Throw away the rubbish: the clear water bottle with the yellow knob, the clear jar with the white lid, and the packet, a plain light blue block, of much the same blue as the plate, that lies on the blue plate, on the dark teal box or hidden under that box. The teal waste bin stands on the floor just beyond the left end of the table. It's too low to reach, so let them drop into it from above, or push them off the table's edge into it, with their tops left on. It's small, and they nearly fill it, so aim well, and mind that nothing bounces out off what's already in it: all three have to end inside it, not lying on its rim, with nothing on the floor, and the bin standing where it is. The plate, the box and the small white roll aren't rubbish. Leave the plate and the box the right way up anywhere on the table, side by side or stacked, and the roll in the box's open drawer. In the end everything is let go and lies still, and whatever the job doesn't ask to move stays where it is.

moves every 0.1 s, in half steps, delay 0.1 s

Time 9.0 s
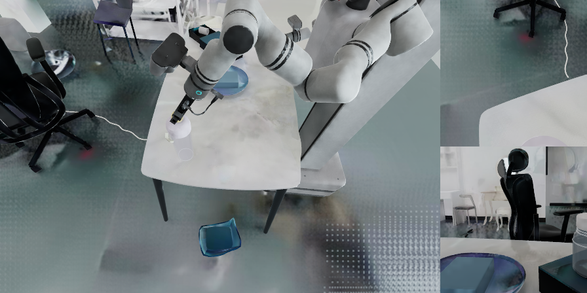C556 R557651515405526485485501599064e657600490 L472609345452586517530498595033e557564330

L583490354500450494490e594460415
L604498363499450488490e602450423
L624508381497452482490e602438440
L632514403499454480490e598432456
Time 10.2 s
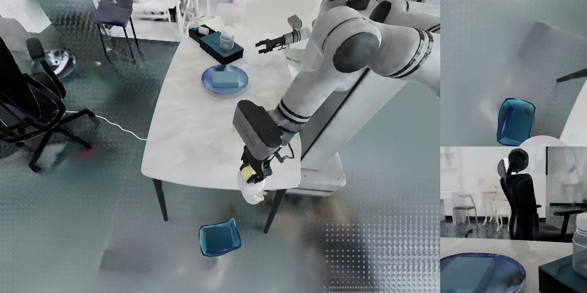C556 R557651515405526485485501599064e657600490 L521612303475596489460500592033e593540309

hold
L493506496501498502490e496506499
L476522486504492507490e491520498
L451544472506486513490e485540498
L436568461507480517490e477560498
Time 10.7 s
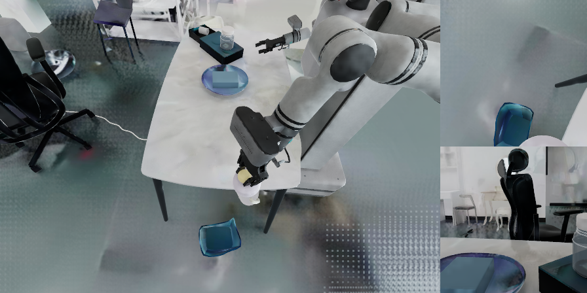C556 R557651515405526485485501599064e657600490 L517615301471595489456497590033e592543309

L428592455507476519490e470574504
L431616450507476517490e465586509
L438636454502480514490e459592519
L453650469496484509490e458594530
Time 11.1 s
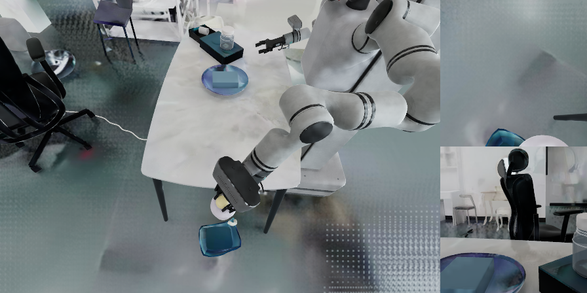C556 R557651515405526485485501599064e657600490 L503635289462591486443488581033e586558310

L465656484491490504490e456594538
L474652503488498501490e457588549
L482640519487504499490e462578551
L486620533487510499490e468566552
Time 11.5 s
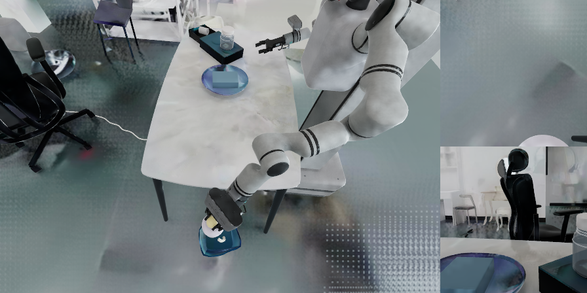C556 R557651515405526485485501599064e657600490 L497666285460589477438493578033e578576318

L489596536487512499490e475554546
L493568535489512499490e483538538
L494538524494508500490e490522523
L497516511e494508510
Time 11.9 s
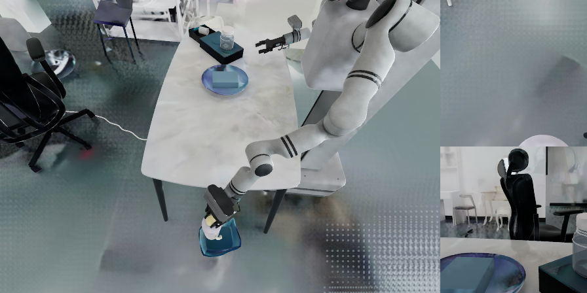C556 R557651515405526485485501599064e657600490 L496683290459587472443500583033e574586326

L498504501
hold
hold
hold
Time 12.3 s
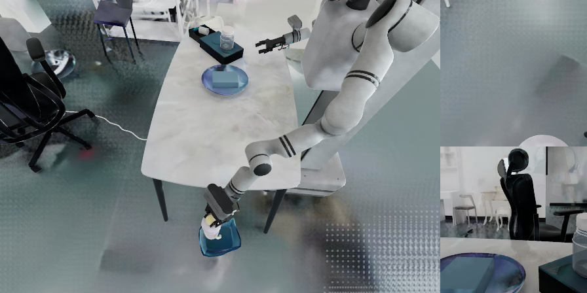C556 R557651515405526485485501599064e657600490 L496685291459587472444500583033e573586327

hold
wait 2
L501500502500500500532
L501498502500500500532
L500498500500500500527
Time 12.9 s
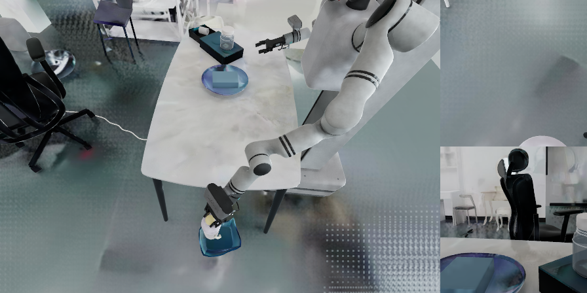C556 R557651515405526485485501599064e657600490 L495684292458587472444500583046e573586327

L505500495499500498508
L509476502
L510452508
L533430506500508494500
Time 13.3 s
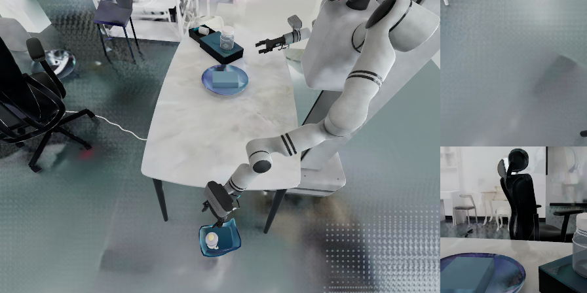C556 R557651515405526485485501599064e657600490 L495681293458587473444499583063e575584324

L554420510503512487500
L561414513506514484500
L562416517508514481500
L562414517508514481500
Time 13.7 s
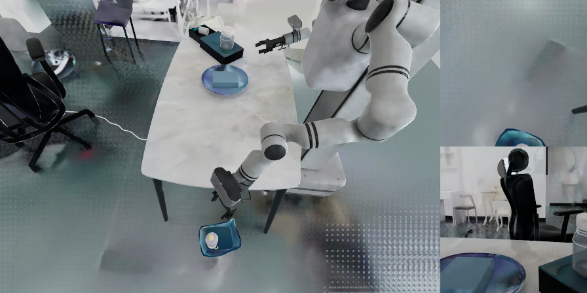C556 R557651515405526485485501599064e657600490 L505665298464591481453500588063e584572314

L561414519508516481500
L561416519508514481500
L560416523506514484500
L546434517505512486500
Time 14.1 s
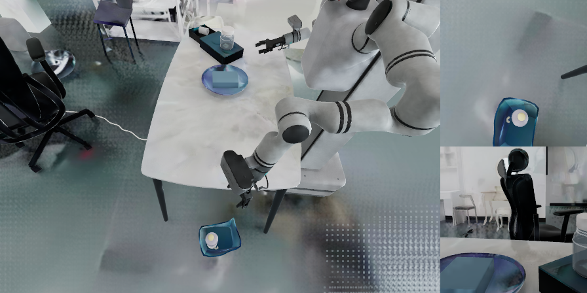C556 R557651515405526485485501599064e657600490 L517648303475596490463500593063e589558309

L536454509503508489500
L518478506503502495500
L507492502
L502500501
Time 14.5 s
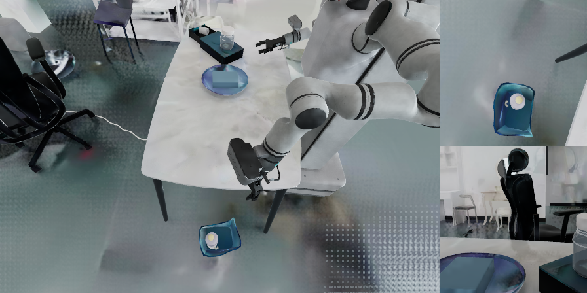C556 R557651515405526485485501599064e657600490 L523640305480598493467500594063e591551308

hold
hold
R493492506504498491500
R487482512508496481500
R484476519512492476500
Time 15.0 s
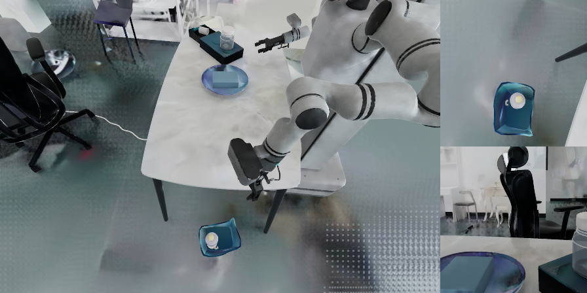C556 R555649516406530485485501599064e659598491 L523640305480598493467500594063e591551308

R487478520511492472500
R486478518514492474500
R486480516514490476500
R485480514513490478500e502440593
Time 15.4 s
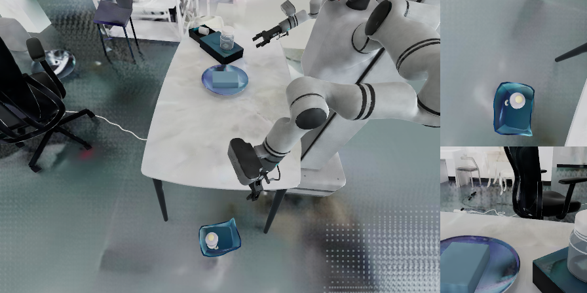C556 R552644519414548484481499598064e663589504 L523640305480598493467500595063e591551308

R487482514511492480500e494440586
R487484514511492480500
R485482514513490480500
R485482514513490480500
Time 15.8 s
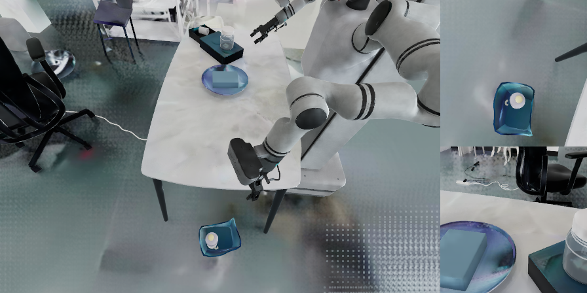C556 R549641522423562483477498597064e661577521 L523640305480598493467500595064e591551308

R485484514511490480500
R482482517512488476500
R477478523515488471500
R471478524517486471500
